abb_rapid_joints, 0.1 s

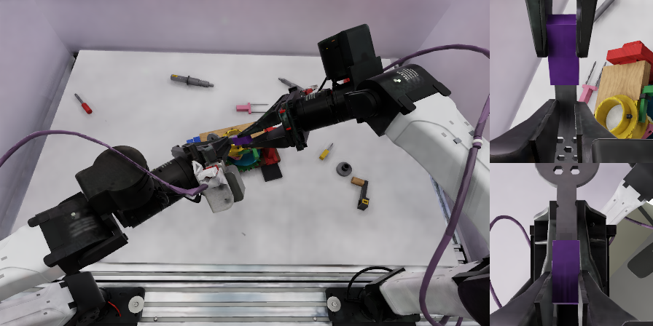R joints 25 88 86 -51 -51 82, 249 -15 311, 0 86 -51, -62 -40 -68, 14. L joints -53 59 43 9 -1 43, 248 23 288, 61 -78 -11, -63 -40 -67, 11. Camera -2 3 704, 46 -3 -89, 0 -100 3
T_ROB_R: MoveAbsJ [25.4,88.2,86.0,-51.1,-50.9,81.7], vmax, fine, tool0;
T_ROB_R: g_MoveTo 14.3;
T_ROB_L: MoveAbsJ [-53.3,58.7,43.0,9.1,-1.0,42.6], vmax, fine, tool0;
T_ROB_L: g_MoveTo 11.1;

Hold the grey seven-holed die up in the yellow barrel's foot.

T_ROB_R: MoveAbsJ [25.4,88.2,86.0,-51.1,-50.9,81.8], vmax, fine, tool0;
T_ROB_R: g_MoveTo 0.0;
T_ROB_L: g_MoveTo 0.0;
